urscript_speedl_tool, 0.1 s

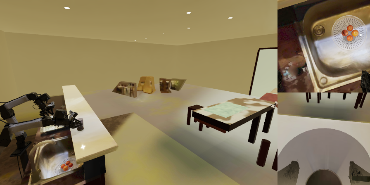R -524 547 1080, 74 36 57, 61 -1 -79, 61. L -891 542 1238, 47 88 9, 20 -1 -98, 94. Camera 848, 0 24 97, 100 0 0

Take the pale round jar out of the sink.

speedl(in_tool([0.011, -0.012, -0.004, 0.06, 0.05, 0.02]), a=5) # right
rq_move(0) # right
speedl(in_tool([0.000, 0.000, 0.000, 0.00, 0.00, 0.00]), a=5) # left
rq_move(0) # left
